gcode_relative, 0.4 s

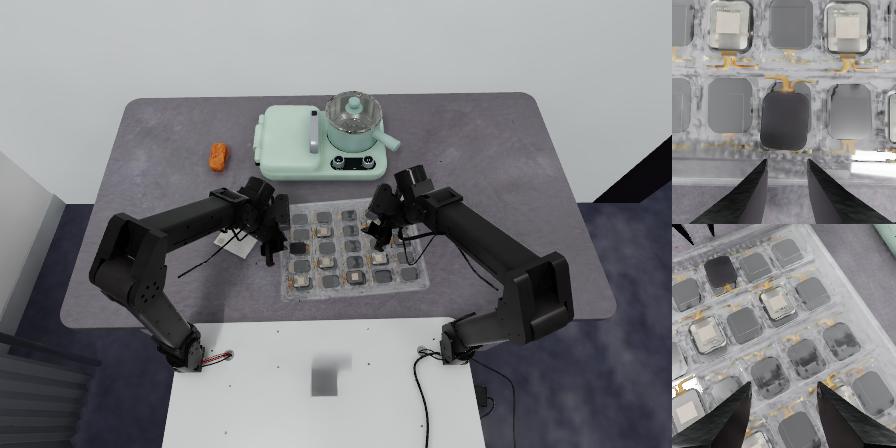R 285 -114 125, 24 56 -79, 92 -40 0, 40. L 271 100 50, 5 -41 -91, -99 -11 0, 24. Camera -145 -11 916, 48 -3 -88, -3 -100 2

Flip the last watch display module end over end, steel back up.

T1 G91 G1 X0.0 Y0.0 Z0.0 A0.0 B0.0 C0.0 S40.0
T2 G91 G1 X2.4 Y-5.5 Z-3.7 A0.0 B0.3 C-1.2 S43.7
